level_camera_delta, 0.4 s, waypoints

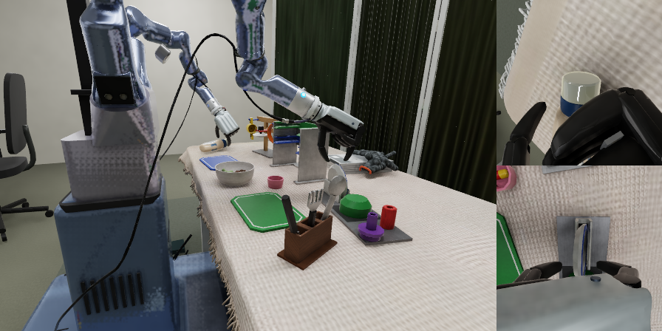R 230 175 666, -1 100 0, 99 1 17, 42, tips -11 66 133, -10 129 139, -16 85 83, -34 84 78, -53 89 76. L -120 242 1275, -31 89 32, 69 44 -58, 67, tips 20 52 129, 23 137 137, 23 85 77, 39 86 69, 57 92 62. Camera 286, 0 28 96, 100 0 0

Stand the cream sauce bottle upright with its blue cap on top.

R499500500500500500506t500500500i500500500m500500500r500500500 L497513504500500500498t500500500i500500500
